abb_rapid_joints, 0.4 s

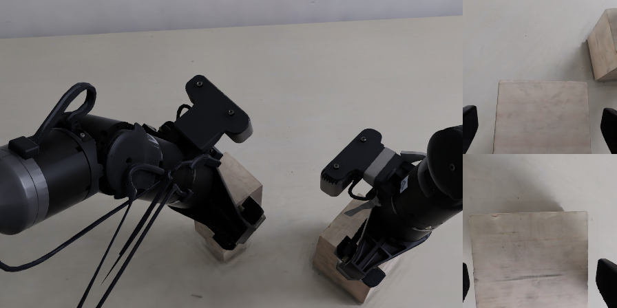R joints 21 96 -51 9 39 -30, 294 -167 79, 18 16 -97, 70 -71 1, 99. L joints -37 101 -67 -18 28 27, 331 6 138, 35 -44 -82, -79 -62 0, 99. Camera -18 12 686, 59 -3 -81, -5 -100 0
T_ROB_R: MoveAbsJ [20.9,95.6,-51.1,8.7,38.6,-29.5], vmax, fine, tool0;
T_ROB_R: g_MoveTo 99.5;
T_ROB_L: MoveAbsJ [-37.5,101.5,-66.5,-17.6,28.0,27.5], vmax, fine, tool0;
T_ROB_L: g_MoveTo 99.1;

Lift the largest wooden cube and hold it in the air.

T_ROB_R: MoveAbsJ [21.1,98.8,-50.0,11.0,34.0,-31.8], vmax, fine, tool0;
T_ROB_R: g_MoveTo 99.8;
T_ROB_L: MoveAbsJ [-36.6,96.4,-65.6,-16.0,32.8,26.1], vmax, fine, tool0;
T_ROB_L: g_MoveTo 99.7;
